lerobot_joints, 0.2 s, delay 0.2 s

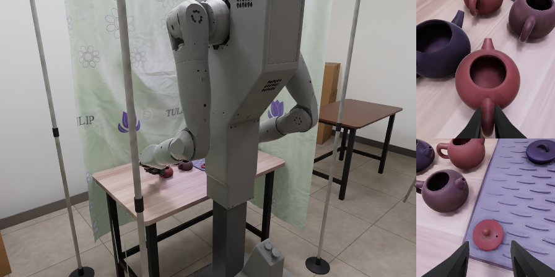R joints 27 -9 6 88 -7 -9 15, 367 -166 66, 72 34 -61, 30 -94 -18, 42. L joints -16 5 0 -78 -26 0 46, 410 129 55, 46 -61 -64, -79 -61 1, 13. Torso joints -52. Base. Camera -937 842 793, 75 -57 -34, -61 -80 0
{"right_j1.pos": 27.2, "right_j2.pos": -9.2, "right_j3.pos": 5.9, "right_j4.pos": 87.8, "right_j5.pos": -7.1, "right_j6.pos": -9.0, "right_j7.pos": 15.0, "right_grip.pos": 46, "left_j1.pos": -15.7, "left_j2.pos": 4.7, "left_j3.pos": -0.2, "left_j4.pos": -78.5, "left_j5.pos": -25.9, "left_j6.pos": -0.4, "left_j7.pos": 45.6, "left_grip.pos": 14, "t1.pos": -52.5, "forward.pos": 0.0, "left.pos": 0.0, "turn_left.pos": 0.0}

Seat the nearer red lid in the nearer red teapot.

{"right_j1.pos": 25.7, "right_j2.pos": -8.7, "right_j3.pos": 6.5, "right_j4.pos": 85.0, "right_j5.pos": -6.5, "right_j6.pos": -7.9, "right_j7.pos": 14.4, "right_grip.pos": 35, "left_j1.pos": -15.7, "left_j2.pos": 4.7, "left_j3.pos": -0.2, "left_j4.pos": -78.5, "left_j5.pos": -25.9, "left_j6.pos": -0.4, "left_j7.pos": 45.6, "left_grip.pos": 4, "t1.pos": -52.5, "forward.pos": -0.1, "left.pos": -0.1, "turn_left.pos": 0.0}
